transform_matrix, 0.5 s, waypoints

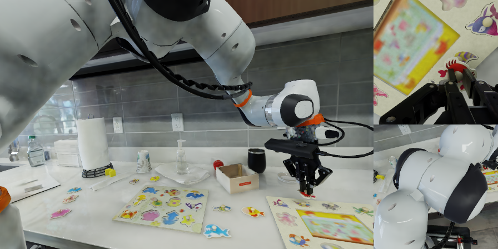R 575 -428 64, 2 -7 -100, 65 76 -4, 12. Camera -8 -313 352, 88 46 -11, 46 -89 -7
matrix: -0.757 0.653 0.024 0.575 0.650 0.756 -0.072 -0.428 -0.065 -0.039 -0.997 0.064; gripper: 0.012

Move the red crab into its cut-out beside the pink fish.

matrix: -0.963 0.257 0.086 0.525 0.251 0.965 -0.071 -0.458 -0.102 -0.047 -0.994 0.070; gripper: 0.000
